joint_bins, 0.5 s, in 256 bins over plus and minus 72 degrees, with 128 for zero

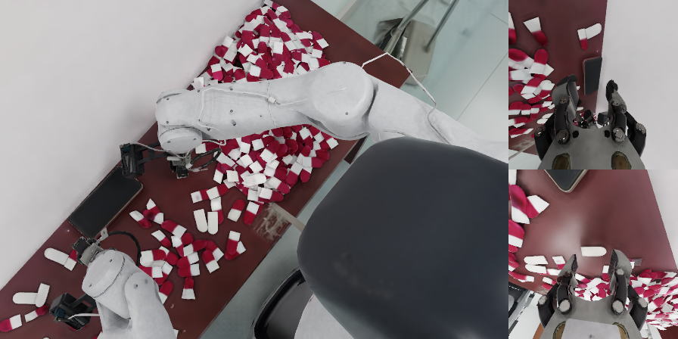R joints -8 -84 -17 -42 -3 -10 58, 526 -64 28, 8 12 -99, 76 -65 -1, 59. L joints 62 -70 -63 -100 -80 54 66, 510 198 131, 57 4 -82, 82 5 58, 48. Camera 170 105 1192, 18 -22 -96, -78 -63 0

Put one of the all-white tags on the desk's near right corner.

126 126 127 133 127 126 126 128 128 128 128 128 128 128 128 102
